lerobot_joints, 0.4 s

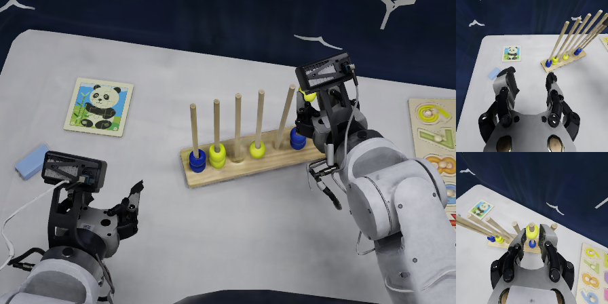R joints -56 -79 64 -86 -70 -3 41, 609 -58 184, 80 42 -43, 47 -88 0, 26. L joints 99 -70 -76 -131 80 18 -46, 428 206 202, 88 -7 -47, -8 -100 0, 58. Camera 151 18 988, 40 4 -92, 10 -99 0
{"right_j1.pos": -56.3, "right_j2.pos": -78.8, "right_j3.pos": 64.1, "right_j4.pos": -85.7, "right_j5.pos": -69.6, "right_j6.pos": -2.6, "right_j7.pos": 40.7, "right_grip.pos": 21, "left_j1.pos": 98.7, "left_j2.pos": -70.1, "left_j3.pos": -76.4, "left_j4.pos": -131.0, "left_j5.pos": 79.5, "left_j6.pos": 18.5, "left_j7.pos": -46.5, "left_grip.pos": 48}

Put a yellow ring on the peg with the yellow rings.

{"right_j1.pos": -52.9, "right_j2.pos": -80.1, "right_j3.pos": 64.4, "right_j4.pos": -92.5, "right_j5.pos": -69.5, "right_j6.pos": 0.6, "right_j7.pos": 49.1, "right_grip.pos": 12, "left_j1.pos": 98.7, "left_j2.pos": -70.1, "left_j3.pos": -76.4, "left_j4.pos": -131.0, "left_j5.pos": 79.5, "left_j6.pos": 18.5, "left_j7.pos": -46.5, "left_grip.pos": 48}
